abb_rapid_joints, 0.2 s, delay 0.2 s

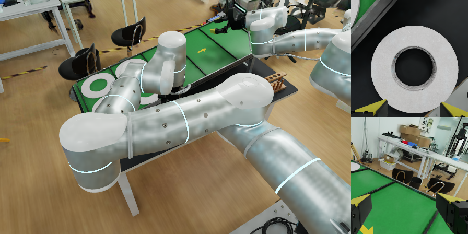R joints -82 67 -25 108 -2 97 -21, 938 -252 265, 75 57 -34, 65 -74 17, 85. L joints 96 89 9 128 91 10 -84, 558 227 150, 0 0 -100, -71 -71 0, 59. Camera -86 567 958, 57 -31 -76, -49 -87 -1
T_ROB_R: MoveAbsJ [-82.5,67.5,-24.9,108.0,-1.9,97.4,-21.1], vmax, fine, tool0;
T_ROB_R: g_MoveTo 84.6;
T_ROB_L: MoveAbsJ [96.1,88.9,8.6,127.5,91.0,10.5,-83.8], vmax, fine, tool0;
T_ROB_L: g_MoveTo 59.3;

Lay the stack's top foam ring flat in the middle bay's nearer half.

T_ROB_L: MoveAbsJ [84.4,75.1,20.4,124.9,105.9,12.1,-97.9], vmax, fine, tool0;
T_ROB_L: g_MoveTo 58.8;
